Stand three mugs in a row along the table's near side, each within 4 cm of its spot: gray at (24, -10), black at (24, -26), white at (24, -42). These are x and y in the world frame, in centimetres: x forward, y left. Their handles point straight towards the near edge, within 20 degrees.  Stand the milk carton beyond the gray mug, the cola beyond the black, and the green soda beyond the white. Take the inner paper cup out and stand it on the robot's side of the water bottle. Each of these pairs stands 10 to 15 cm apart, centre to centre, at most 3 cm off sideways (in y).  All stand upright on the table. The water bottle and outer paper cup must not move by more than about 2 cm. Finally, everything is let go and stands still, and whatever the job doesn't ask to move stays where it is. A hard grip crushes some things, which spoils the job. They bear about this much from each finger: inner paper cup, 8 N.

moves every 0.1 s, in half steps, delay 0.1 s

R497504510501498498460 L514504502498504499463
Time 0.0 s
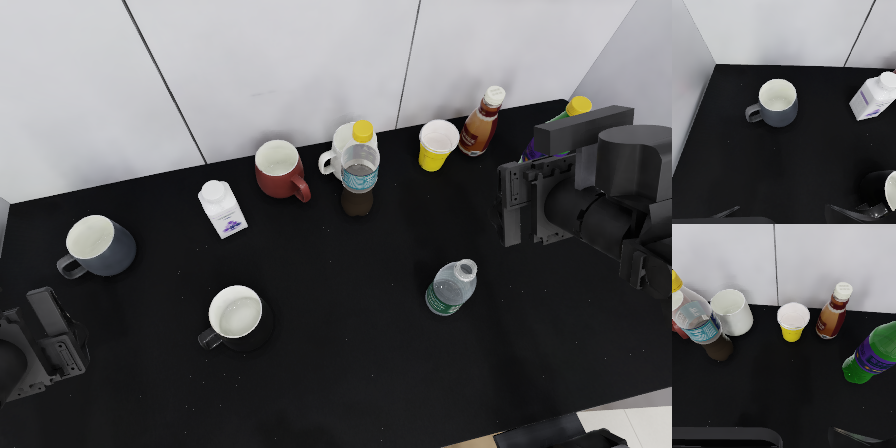C564 R559630325477566572595499531074 L413633279478568570595500530073

R493508521501496498460 L526508504497510497463
R486518546499492496460 L553514506493518496476
R479528567499486491481 L577522509488526492500
R479532567499486491500 L577524507486526491509
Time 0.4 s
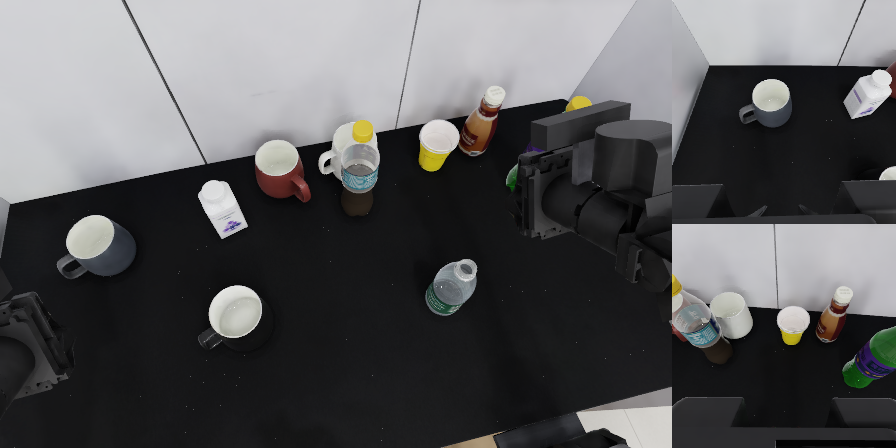C564 R558630328477565572595498532019 L417633280481568571597500526033

R477532568499484491500 L580530504482528490500
R477526573500482492500 L584534501480528492500
R477520574503482490500 L584534501480528492500
R476526578503482490500 L588534500480530492500
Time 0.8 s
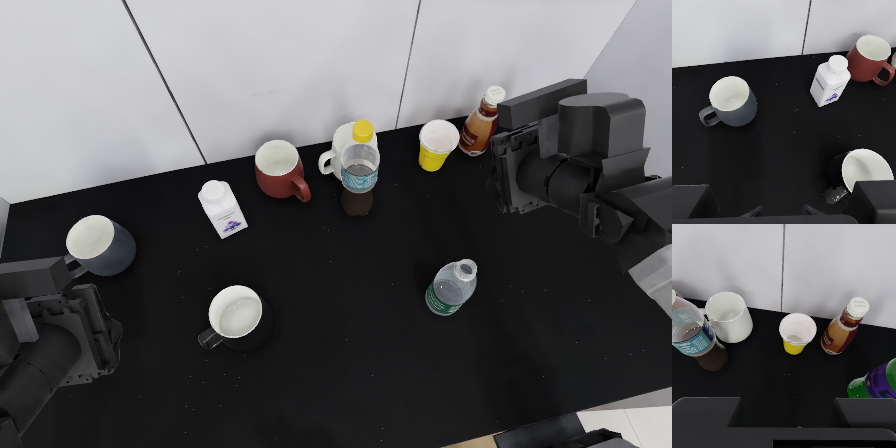C564 R554635340475567570592494540019 L432636283495572569600498509035

R478532577501482490500 L588534500478530491500
R479532575501482490500 L584530499479528493500
R479534575501482490500 L589532498477530493500
R479534573501482490500 L589532496476530495500
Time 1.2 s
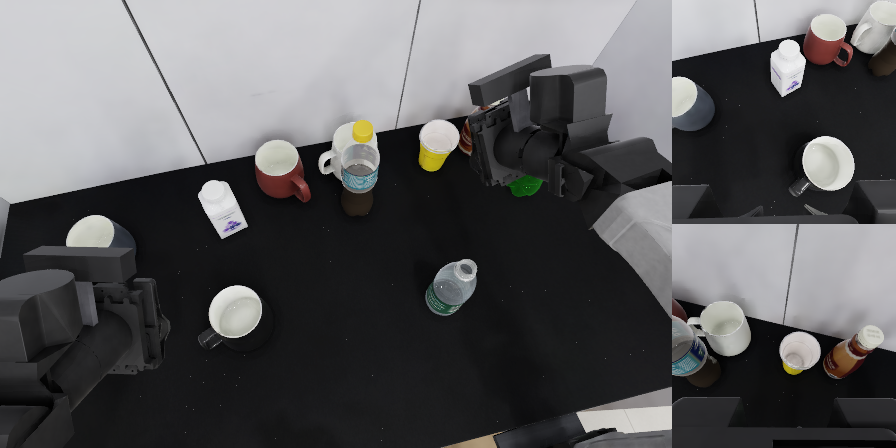C564 R551639351472568568588489546019 L445638285507577564600496494035

R482532565500482492500 L581532496478528495500
R484536558500484492500 L571534495478528495500
R488538546498486493500 L559536491480524498500
R489538541498488493500 L549534492482520498500
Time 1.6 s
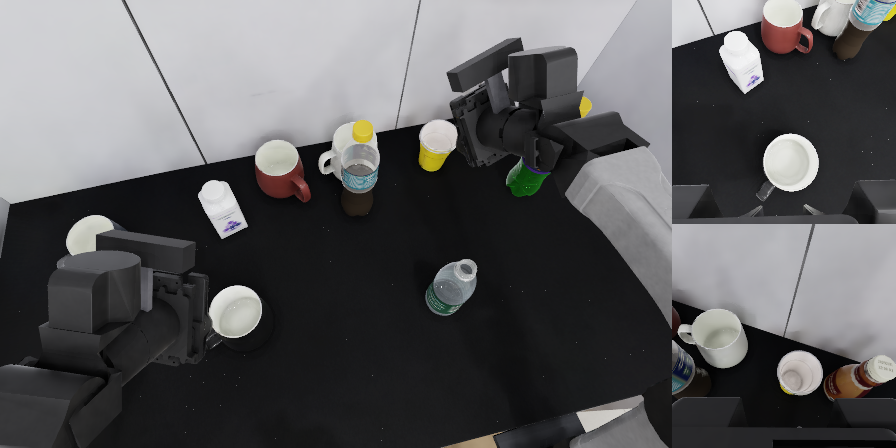C564 R548642360470568567584486552019 L456641287517580557598493481035

R494534532497490495500 L538528491484518499500
R496532526499492496500 L530528491485516500500
R497532522499492497500 L523526493487514500500
R495530522499494497500 L523528493487512500500
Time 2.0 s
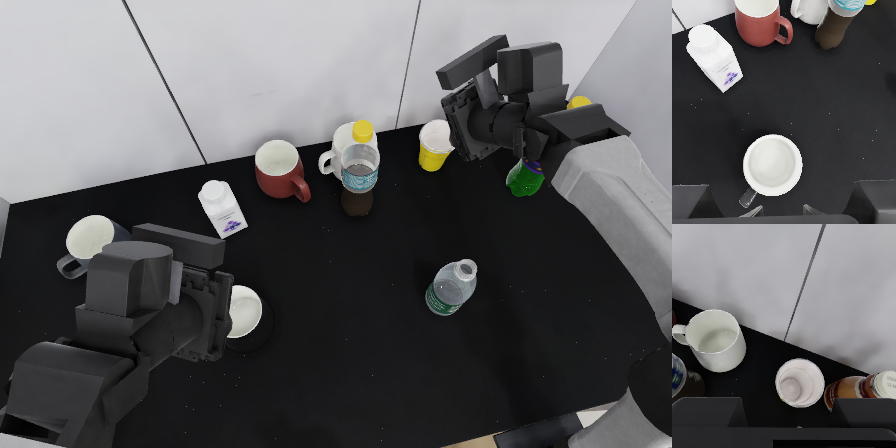C564 R547644364469568567582484555019 L461644287521582553596492475035

R495532522497494497500 L521528494487512500500
R498532520497494497500 L519524493490512499500
R497532518497494497500 L517524493490510499500
R497534516497494497500 L519524493492512500500
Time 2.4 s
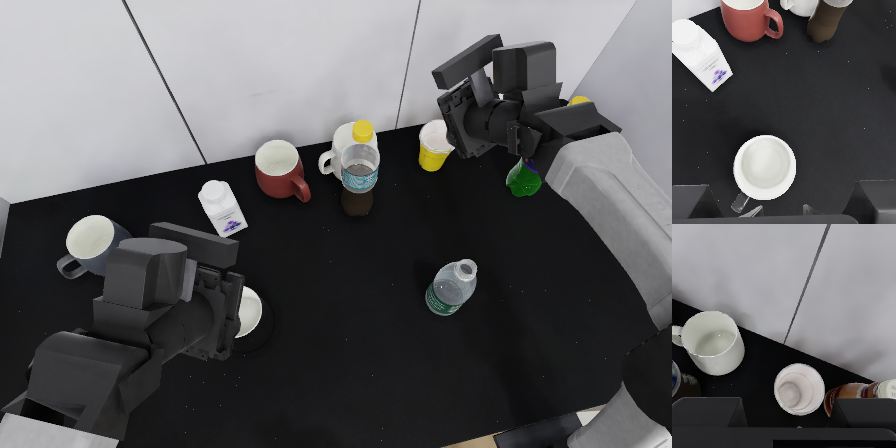C564 R546646366468568566581483556019 L463646287523584550595491471035

R498532514497496497500 L518526495492510500500
R498528512 L514524496492508500500
R500524508 L510522495492506500500
R500522508 L508518496494506500500
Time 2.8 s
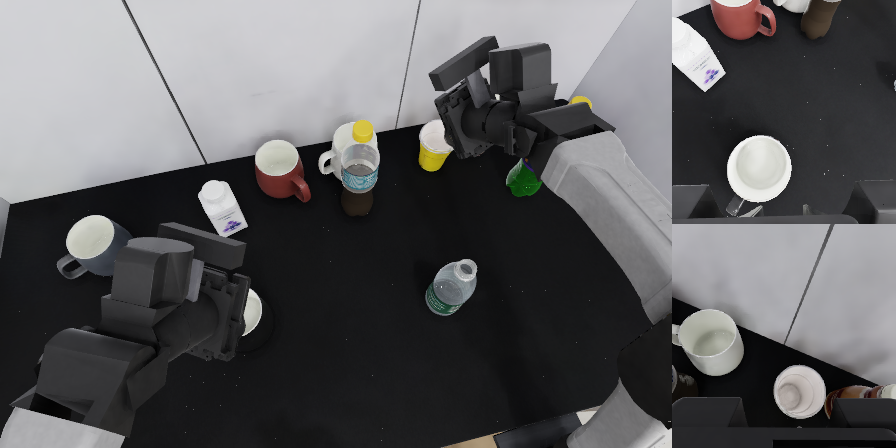C564 R546647366468568566581483556019 L464647287524584548595490469035

R500522508 L508518496494504500500
R500522506 L508516496494504500500
R501522504 L508516496494504500500
R501516503 L506514495494504500500
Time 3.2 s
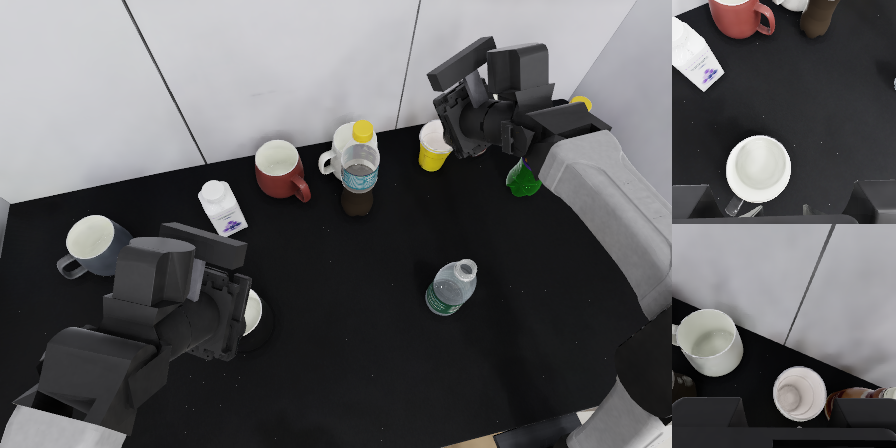C564 R545649367468569565580483557019 L465648287525585547594490469035

R502506501 L504510495
L502504494
L501502496
L499502496
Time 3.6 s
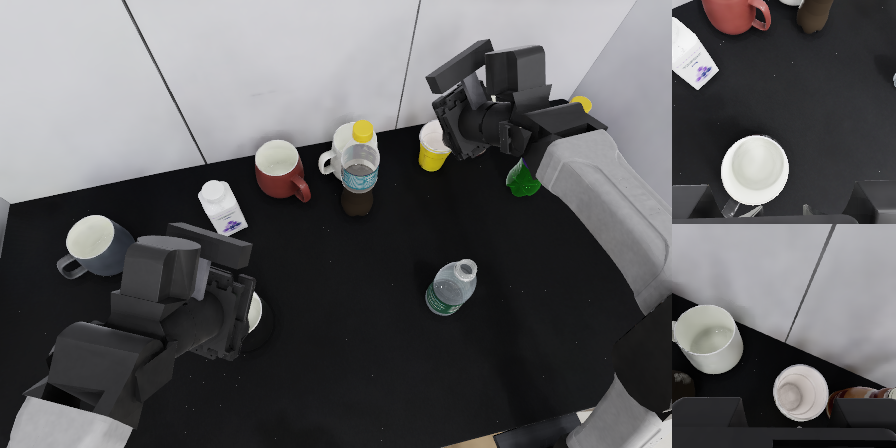C564 R546650367468569565580483558019 L465649287525585546594490468035

L499502496
L499502496
L499502497
hold
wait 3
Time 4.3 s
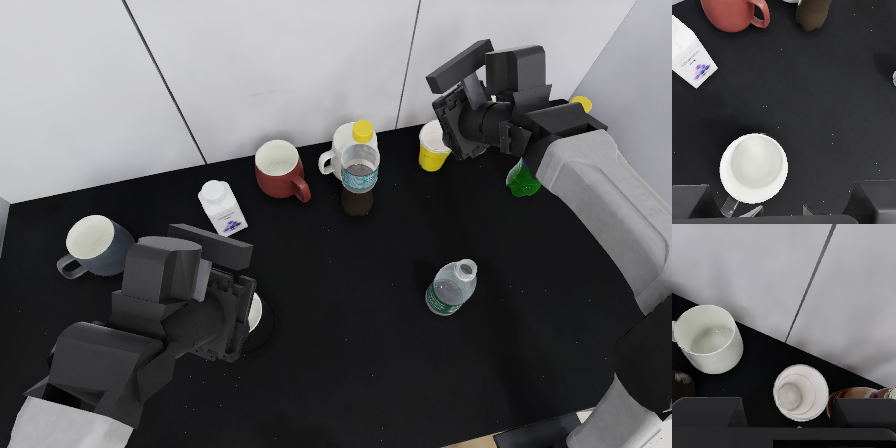C564 R546650367468569565580483558019 L465649287525586545594489467035

R493502508 L504506508
R487504515 L510514516
R475524532 L517538526
R467544540 L520554536
R470548537 L518552537506498500500
R473550525 L512554529506496500500
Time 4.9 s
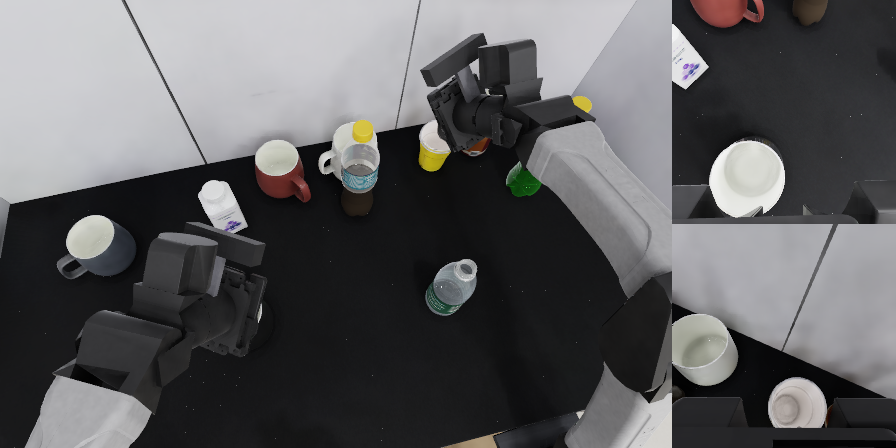C564 R544652373468569565580483558019 L468655289526587543593489466035

R475536513 L509548526506496500500
R477522512 L505542525506496500500
R480520510 L503536524506496500500
R485524508 L502532520506496500500
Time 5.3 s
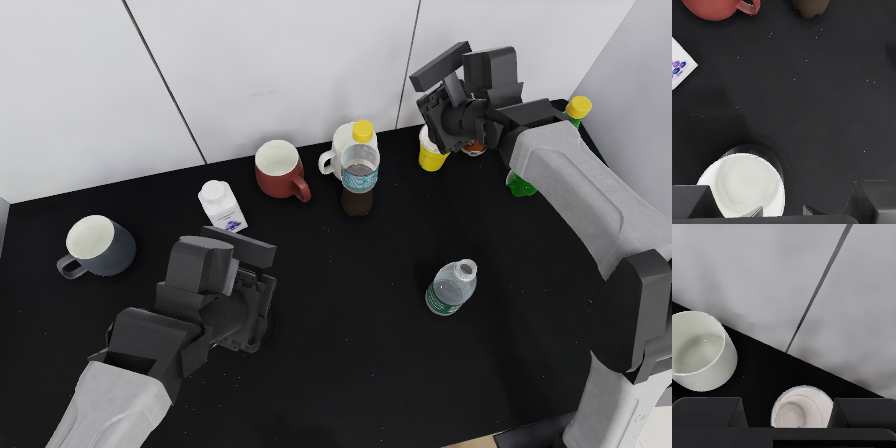C564 R541657376467569565579483558019 L469663291526587543593489465035

R487532502 L502528515506496500500
R488534498 L502524515504494499500
R489534495 L500522513504494501500
R490538493 L500524513
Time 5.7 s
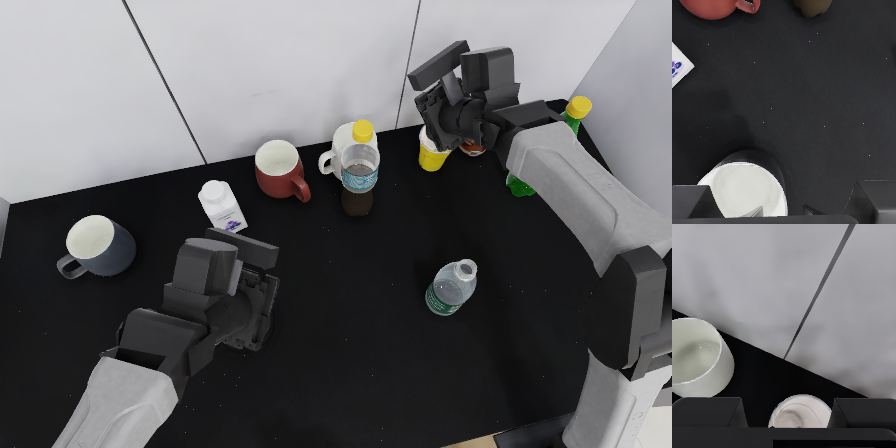C564 R541658378467567566580482558019 L470665292526586544593489466035

R490542491494502498500 L500524508
R491542489494502498500 L498522508
R491540489492502498500 L498520506
R491534489494502498500 L498514506
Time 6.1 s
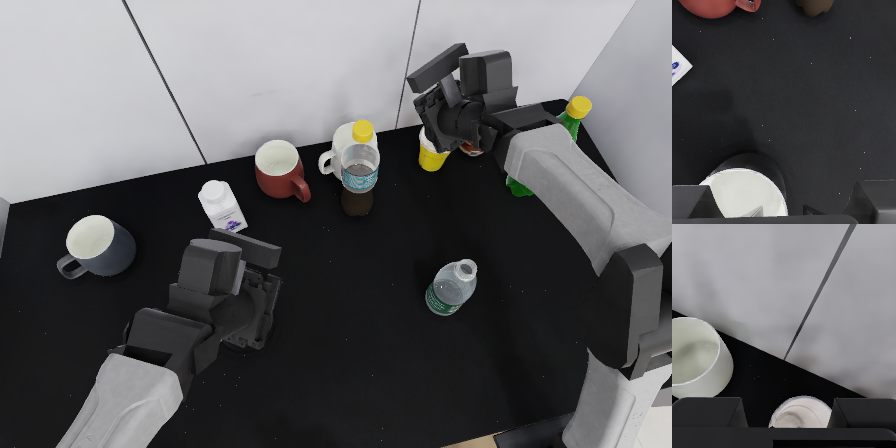C564 R541660378467567566580482558019 L470668293526586544593489466035

R493528489494502498500 L496512505
R491526489494502498500 L496512505
R493526489494502498500 L497512503
R493524489494502500500 L497512503
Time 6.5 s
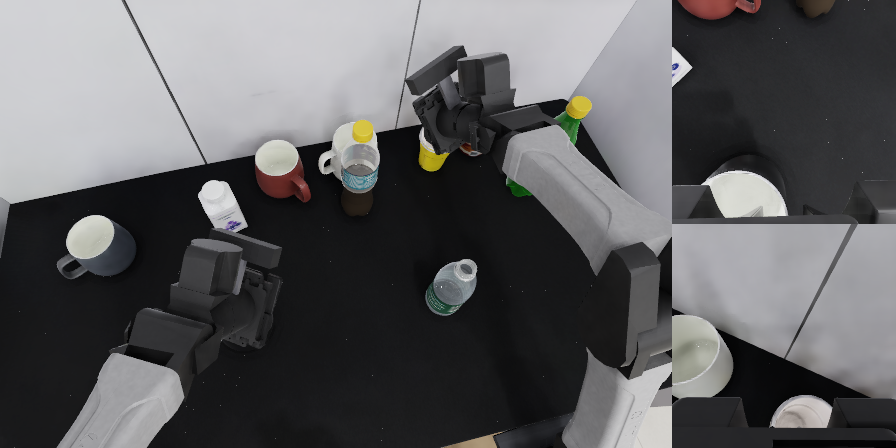C564 R540661377467568566580482558019 L470668294526586545593490466035

R496520492 L497510501
R501512496 L497506501
hold
hold
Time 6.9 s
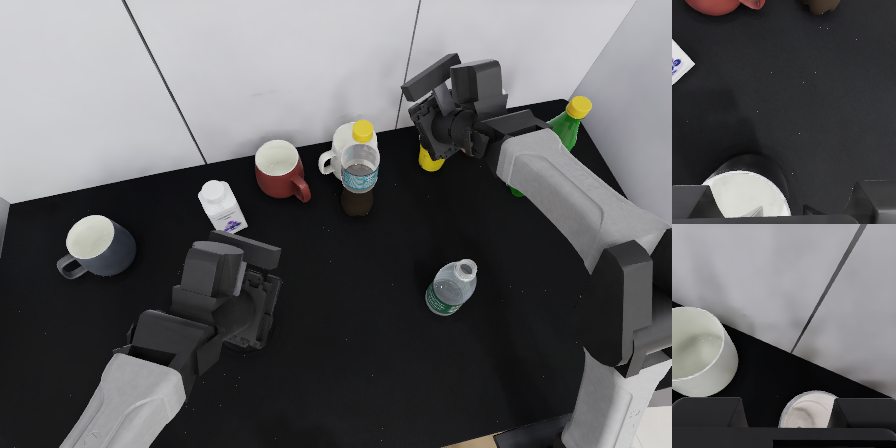C564 R539664376468570564580484558019 L470669294524586545594490468035

R502496501
R502496501
R502496501
R502496501
R502496501
R502496501
R500496500
R500496500
R500496500503500499495 L501498498500502500465
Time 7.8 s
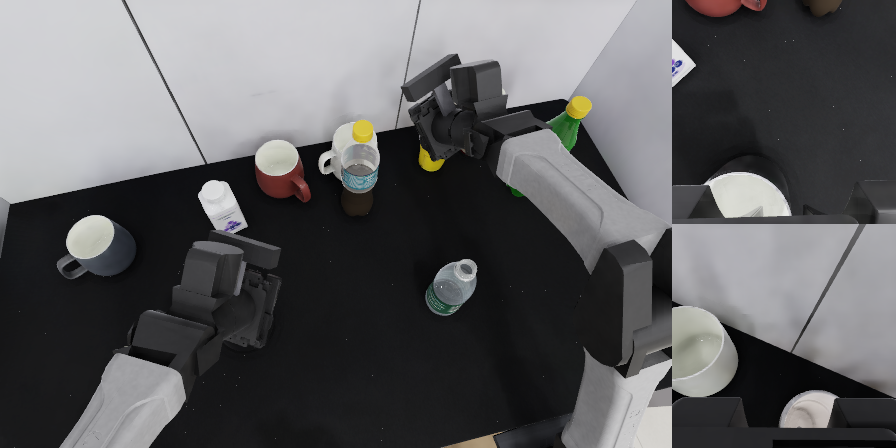C564 R539664376468569564580484558019 L470669294524586546594490468035

R502494501503500499495 L501498498501502498465
R502494501501500498491 L501498498501502498479
R499492502
R499490502502500501494
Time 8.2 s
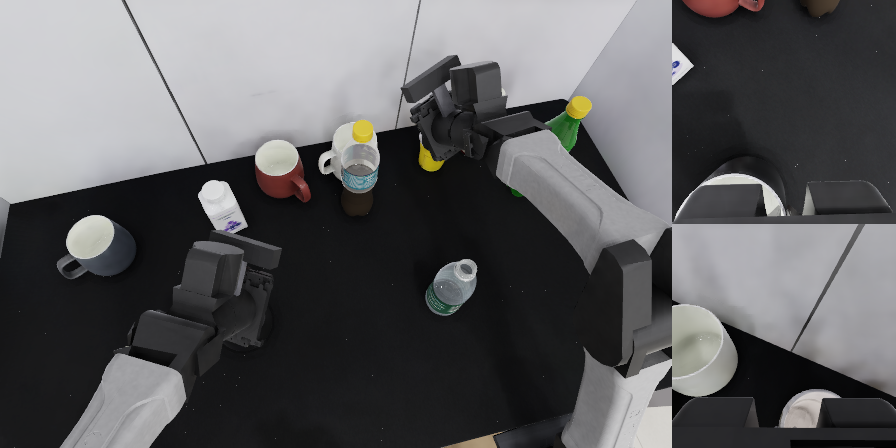C564 R540665376468570564580484557008 L470669294525585545594490467004

R499490502
R499490502
R499490502502498501505
R499488502502498501505
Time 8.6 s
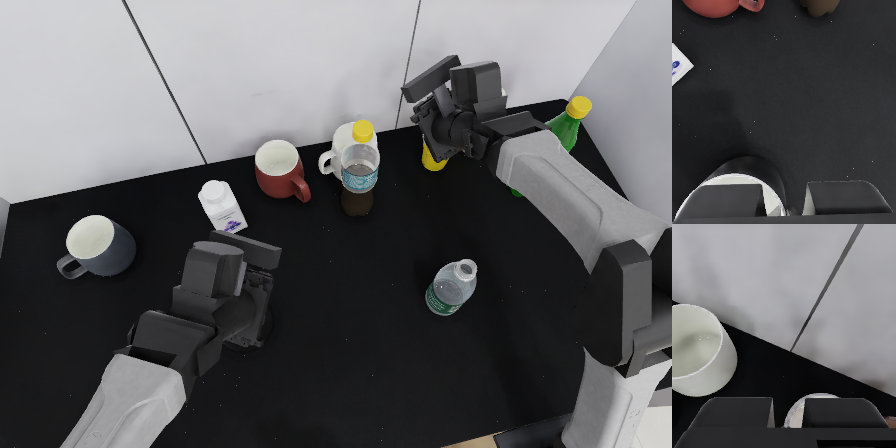C564 R540665376468570564580484557001 L470669294525585546594490467004

R499484502502500501505 L501496498
R499476502502500501505 L501492498
R500468500500500500505 L501490498
R501454498500500500505 L503482499
R501444496498500499505 L501474498
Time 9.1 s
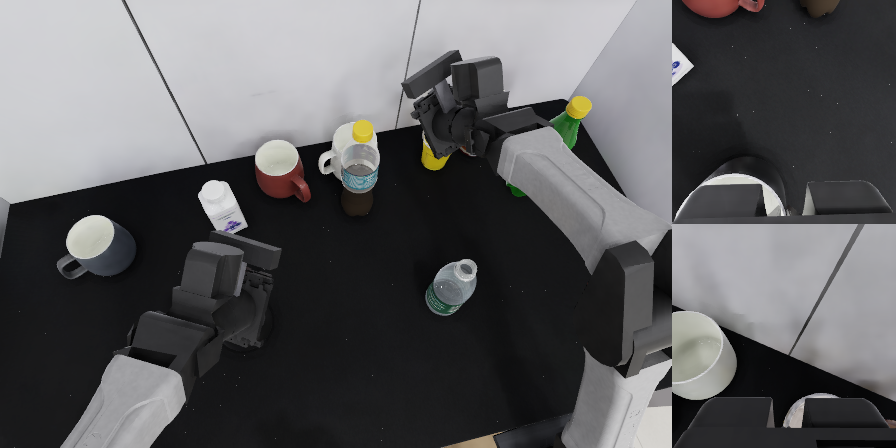C564 R539661377468569565580483557001 L470669294525585546594490467004

R502432494498500499505 L501464498
R503430490496500499505 L500456500
R504452489494500498505 L501454503
R505468485492500498505 L503448509
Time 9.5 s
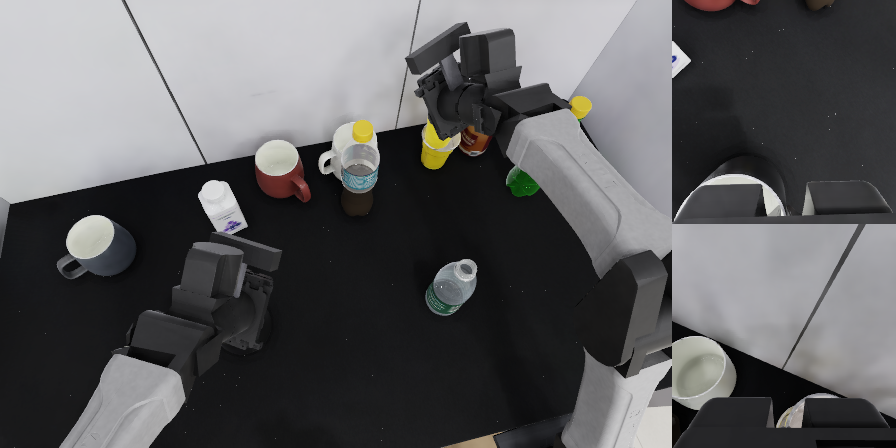C564 R539647379467566568581482556001 L470669292525587542594489467004

R506482481489500496505 L505444516507498498497
R505486483489500496505 L505440523511498497497
R504486487490500497505 L506440527513498498497
R503506490490500497505 L506444529514498496497
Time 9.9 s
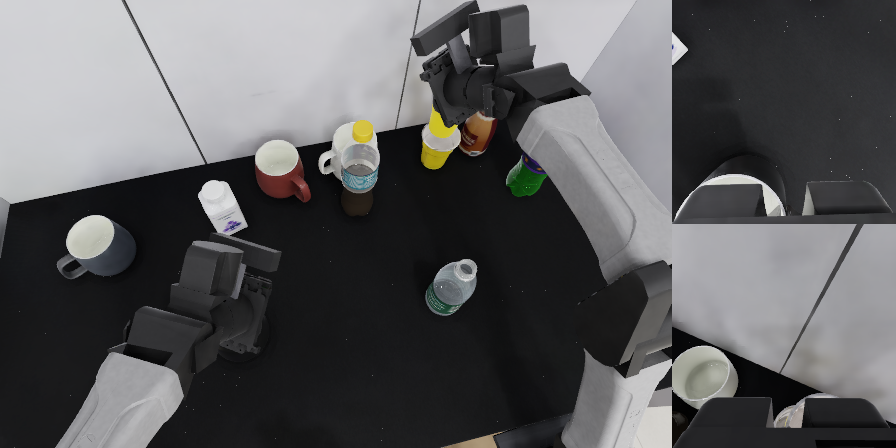C564 R539640378467565568581482556001 L470667290524589539594489467004

R503518490489500496500 L506446529514498496497
R503524490487500496500 L505446531516498497497
R502518494489500496500 L507446532516498497497
R501514496490500497500 L507444532516498497497
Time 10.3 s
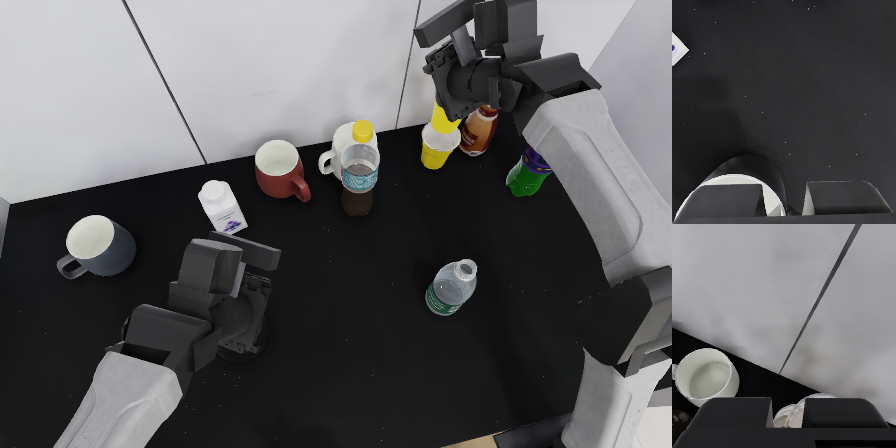C564 R539637377467566568581482556002 L470667290524589539594489467004

R501516496490500497500 L507442532516498497497
R501520496490500497500 L507444532516498497497
R501526498490500497500 L505448531516498497497
R501532498489500496500 L505452531516498497497
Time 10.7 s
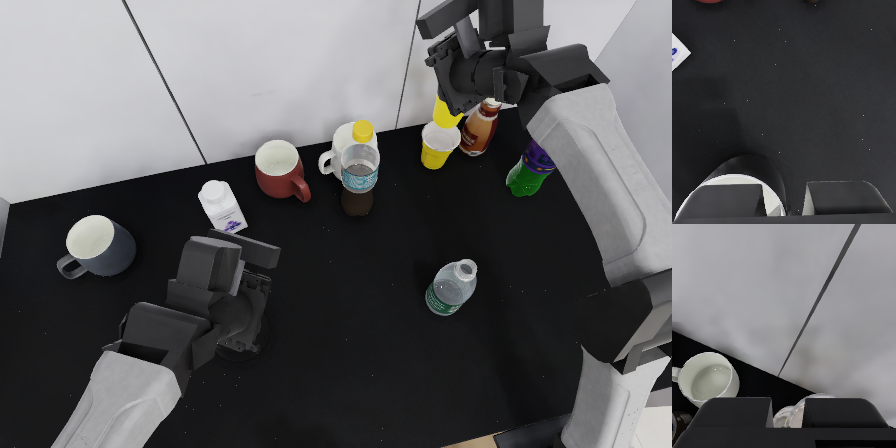C564 R539634377467565568581482556002 L470665290525589539594489467004

R501536498489500496500 L506452529516498497497
R501536498490500497500 L508452530516498497497
R501534498490500497500 L507452532516498497497
R501534498490500497500 L506456529516498497497
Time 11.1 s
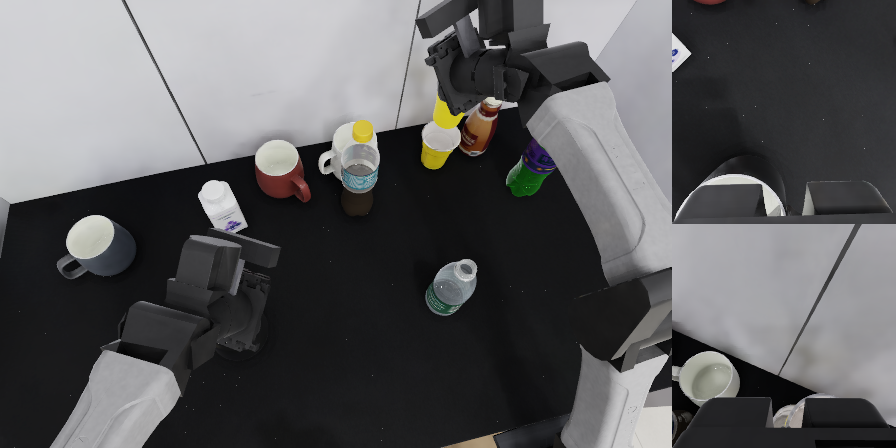C564 R539634377467566568581482556002 L470663291525588540594489467004

R501534498490500497500 L502468521513498498497
R501526498492500498500 L501484511507498498497
R501512498 L498490506
L501492504
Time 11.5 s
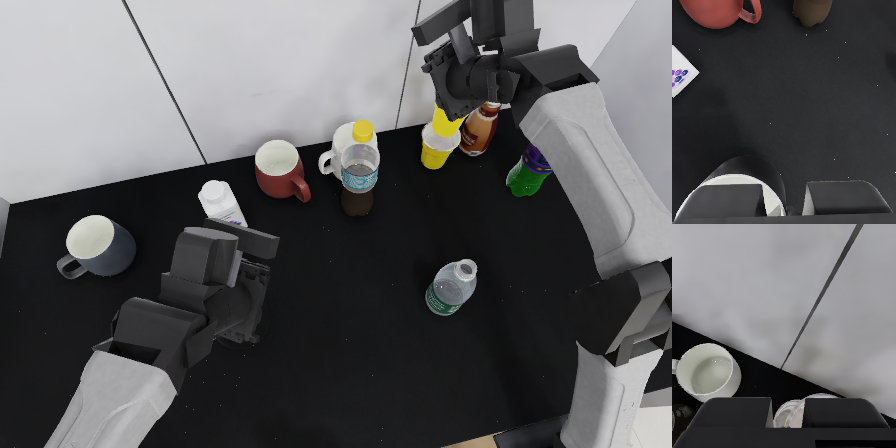C564 R539639377468570564580484557002 L470660293526586543594489467004

R499492502 L501494504
R499492502 L501494504
R499492502 L501496504
R499492502 L499498504
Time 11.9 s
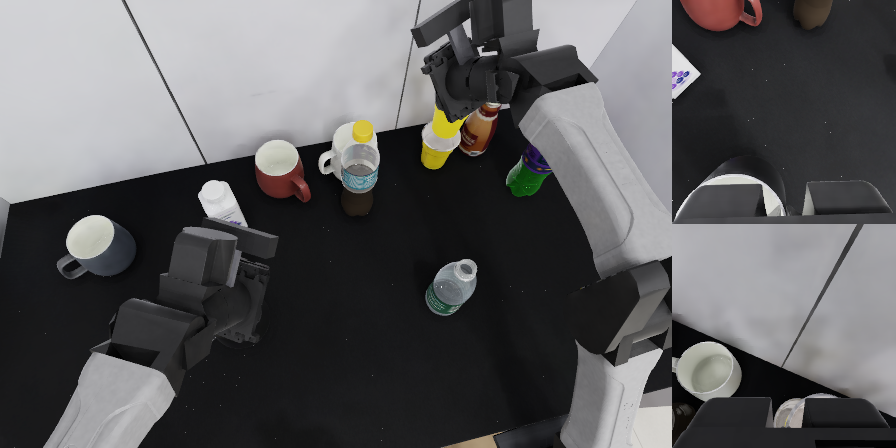C564 R539639377468570564580484557002 L471659293526586544594489467004

R499492502
R499494502
R499492502
R499494502
R499494502
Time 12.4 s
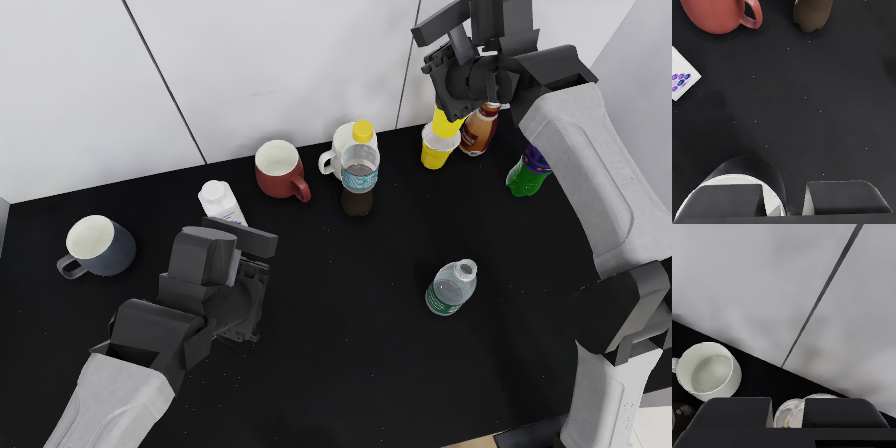C564 R539639377468570564580484557002 L471659294526586545594489467004

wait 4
R506494487501494498500 L500502500499498502497
R510490476499488497500 L503502499499494502497
R522484450497478497500 L508502496500486500497
R528474423497466497500 L513504493500480500497
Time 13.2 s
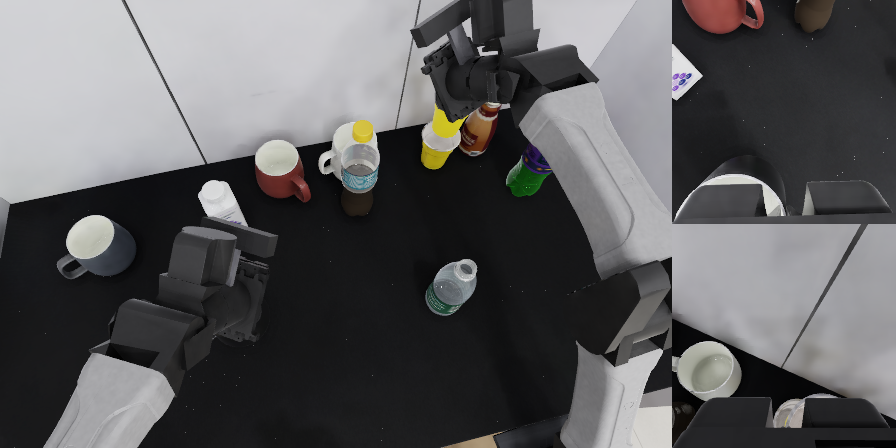C564 R539640375467571563578483560002 L470659294525586545595489469004

R530464424499468497500 L511504493500480500497
R533460420501466498500 L516506488500478500497
R529468419503462499500 L516512484497474501497
R529488415498462499500 L514516481495474503497
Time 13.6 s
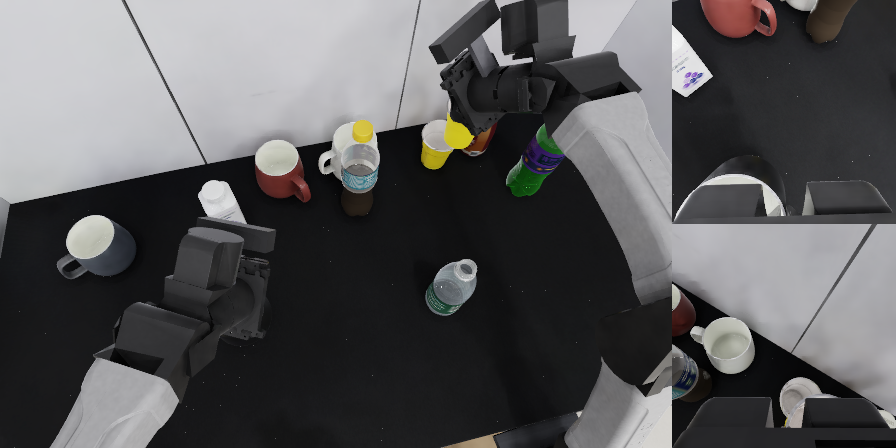C564 R545635365459571557568482571002 L472657295520584550597489479004

R530500411496464499500 L513520479495472503497
R532502410498464499500 L512522476493470502497
R531502409499464502500 L509520478495470503497
R529502406501466503500 L510520476495470503497
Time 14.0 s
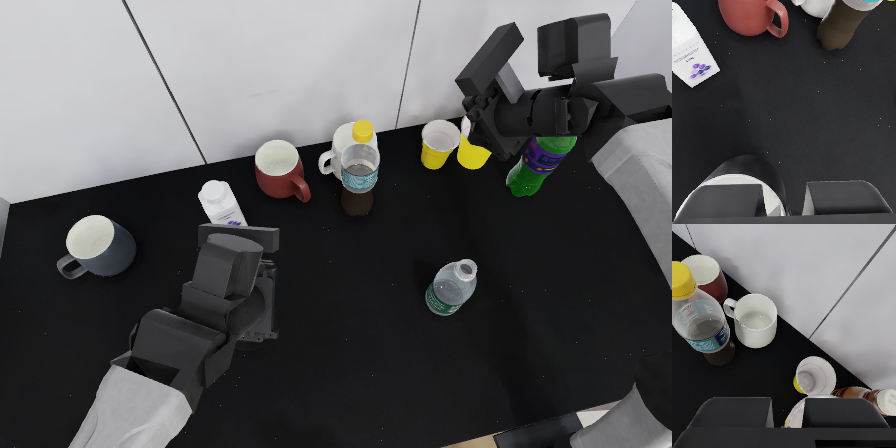C564 R551636352452573549557484581002 L475658294514584552599489492004

R529502406503468503500 L508520475495470503497
R526506410501472503500 L508520475493470502497
R527508408501476503500 L506520475492468504497
R527512408501478503500 L506520473492468504497
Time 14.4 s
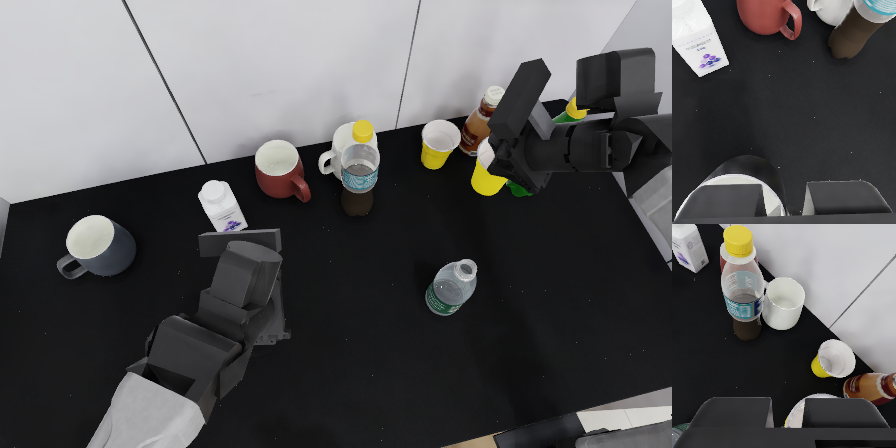C564 R556636340446572544548483586002 L477657293508583555599488505004

R527514408501482504500 L505520472492470506497
R527514408501486504500 L505520470490470505497
R525514407501488503500 L503520471489468507497
R522514410499490502500 L502520473489468507497
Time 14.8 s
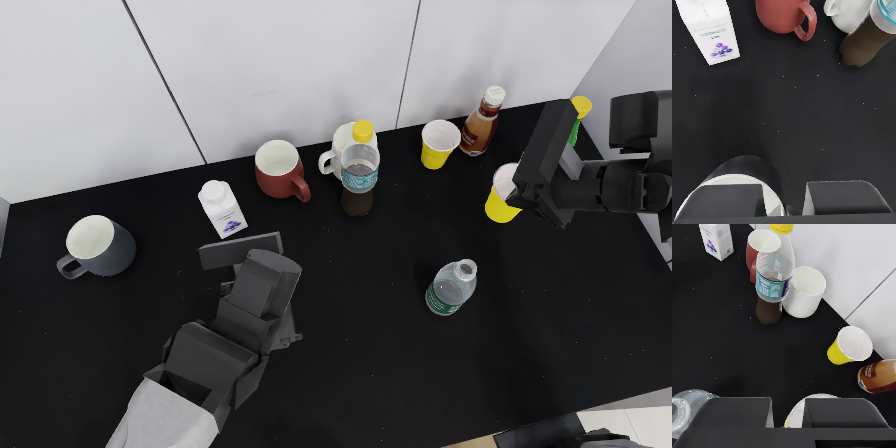C564 R562638327443571541543483589002 L479658291501584555597487519004

R520516408499492502500 L505518476491468508497
R519518405497494501500 L507520479491468508497
R517524405497494503500 L505526478489470507497
R511526403495492503500 L505532478489468509497
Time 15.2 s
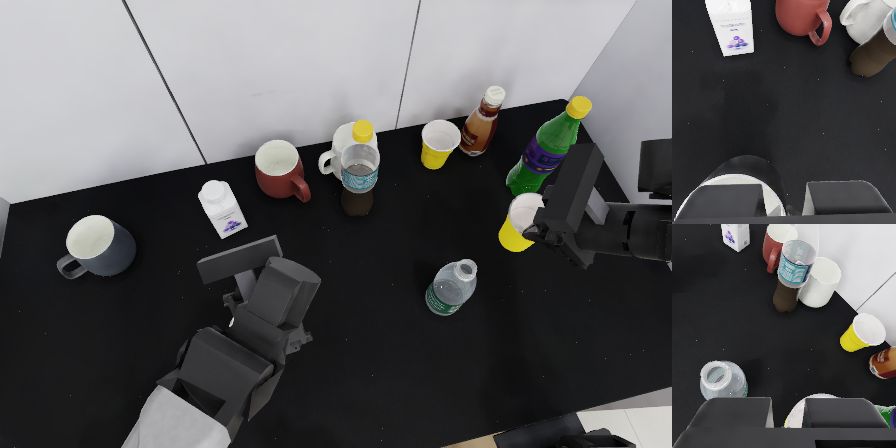C564 R566639314443571541542482589002 L482655289494583556594485532004

R508528402495490503500 L503534476487468508497
R502530406495490503500 L501534475486468510497
R494534404495486503500 L501532475486468510497
R487538402495482503500 L501532475488468511497
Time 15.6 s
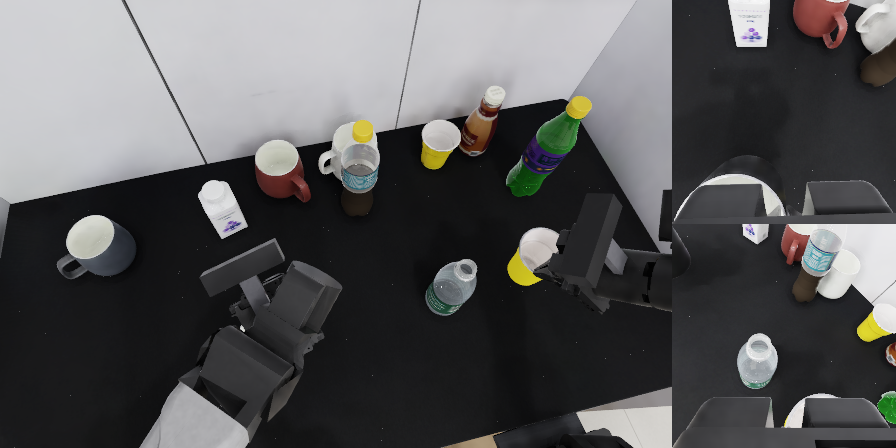C564 R567641301442571540540482590002 L484656288487584554588484545004

R483540407495480503500 L500532475488470511497
R477544407495474503500 L498536474488470511497
R468546408494470505500 L496538474486468512497
R467548412494468505500 L495538475486468512497
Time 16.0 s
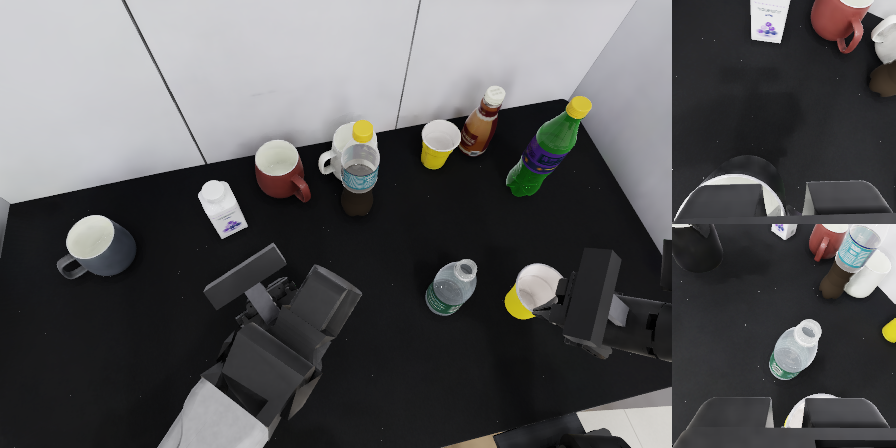C564 R565646289439571535531481593002 L486656287481584551580484557004

R458550413494464505500 L495542475488468513497
R457552415496462505500 L491546474488468513497
R460548427496464505500 L489546474488470513497
R465548437496468507500 L486550477487474515497
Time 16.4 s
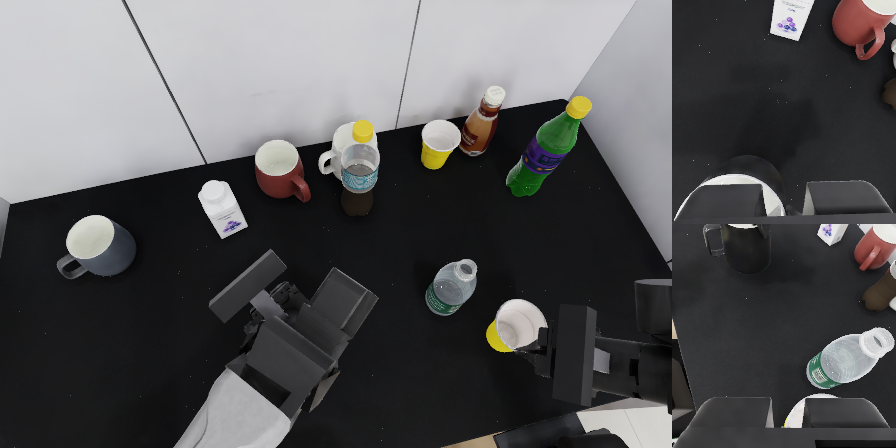C564 R560652277433571523514482597002 L488658286474584547571484568004

R469544451496472507500 L486550479487478515497
R473542458496476505500 L486550479488482513497
R479538473498484506500 L486548479488488513497
R486534485500490506500 L488546479488494513497
